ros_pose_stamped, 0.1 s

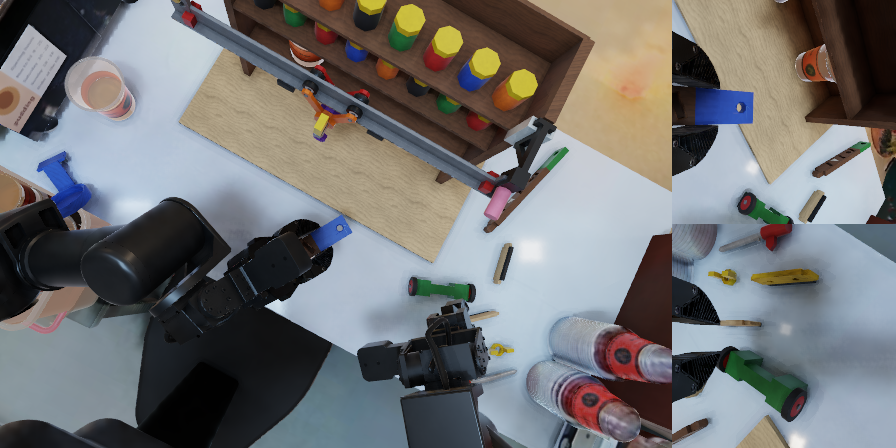R 349 -346 107, 30 -36 -88, 73 68 -3, 24. L 345 -61 150, 61 -37 -70, -52 -86 0, 34. Camera 303 -47 840, 12 -4 -99, 47 -88 9
right_pose: {position: {x: 0.3488, y: -0.3464, z: 0.1069}, orientation: {x: 0.386, y: 0.890, z: -0.110, w: 0.218}}
right_gripper: {position: 0.0238}
left_pose: {position: {x: 0.3454, y: -0.0610, z: 0.1497}, orientation: {x: 0.889, y: -0.247, z: 0.372, w: 0.103}}
left_gripper: {position: 0.0336}

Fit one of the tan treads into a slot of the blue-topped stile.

right_pose: {position: {x: 0.3563, y: -0.3734, z: 0.1001}, orientation: {x: 0.397, y: 0.881, z: -0.112, w: 0.232}}
right_gripper: {position: 0.0247}
left_pose: {position: {x: 0.3444, y: -0.0611, z: 0.1374}, orientation: {x: 0.889, y: -0.248, z: 0.372, w: 0.102}}
left_gripper: {position: 0.0000}
